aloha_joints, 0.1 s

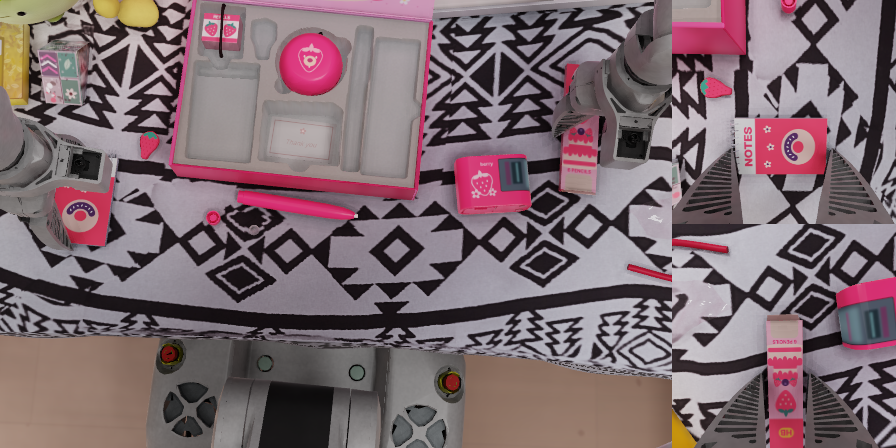R joints 32 -58 -105 -77 -45 60 41, 488 -339 20, 0 0 -100, 0 100 0, 57. L joints -42 84 128 -135 -6 50 -50, 331 321 14, -1 0 -100, -100 0 1, 119. Base. Camera 130 -47 1084, 18 2 -98, 10 -100 0
[-0.726, 1.461, 2.229, -2.348, -0.102, 0.865, -0.872, 0.99, 0.552, -1.004, -1.825, -1.352, -0.784, 1.045, 0.711, 0.47, 0.000, 0.000, 0.000]

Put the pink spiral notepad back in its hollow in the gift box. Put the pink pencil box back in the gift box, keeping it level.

[-0.727, 1.461, 2.229, -2.348, -0.099, 0.865, -0.874, 1.00, 0.552, -1.004, -1.825, -1.352, -0.784, 1.046, 0.711, 0.47, 0.000, 0.000, 0.000]
